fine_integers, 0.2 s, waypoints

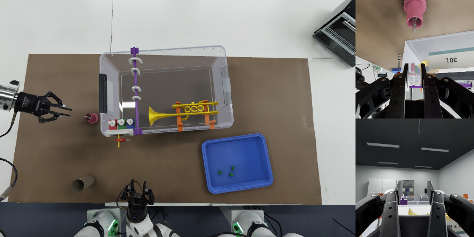R 291 149 216, 84 -11 53, -14 -99 2, 45. L 577 477 172, -14 -72 -68, 98 -19 0, 22. Camera 460 4 891, 13 -1 -99, 1 -100 1
29146,14869,21584,14675,-757,26255,4492,57653,47735,17245,19185,15813,-8417,2210

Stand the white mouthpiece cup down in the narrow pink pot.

done
